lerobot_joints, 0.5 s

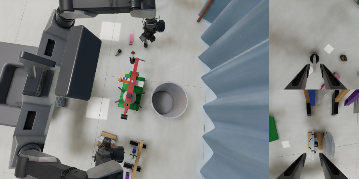R joints 5 123 -39 -20 -2 13, 220 -306 200, -15 2 -99, -15 -99 0, 32. L joints 16 150 -102 9 -9 59, 376 466 91, -1 0 -100, -71 -70 0, 26. Camera 365 -89 1080, -2 16 -99, 99 15 0
{"right_j1.pos": 5.0, "right_j2.pos": 122.8, "right_j3.pos": -38.8, "right_j4.pos": -20.1, "right_j5.pos": -1.5, "right_j6.pos": 13.4, "right_grip.pos": 34, "left_j1.pos": 16.5, "left_j2.pos": 149.8, "left_j3.pos": -102.0, "left_j4.pos": 8.6, "left_j5.pos": -9.5, "left_j6.pos": 59.2, "left_grip.pos": 28}

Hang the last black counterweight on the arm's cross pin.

{"right_j1.pos": 5.0, "right_j2.pos": 122.8, "right_j3.pos": -38.8, "right_j4.pos": -20.1, "right_j5.pos": -1.5, "right_j6.pos": 13.4, "right_grip.pos": 34, "left_j1.pos": 16.2, "left_j2.pos": 151.5, "left_j3.pos": -103.9, "left_j4.pos": 8.8, "left_j5.pos": -9.3, "left_j6.pos": 59.0, "left_grip.pos": 0}
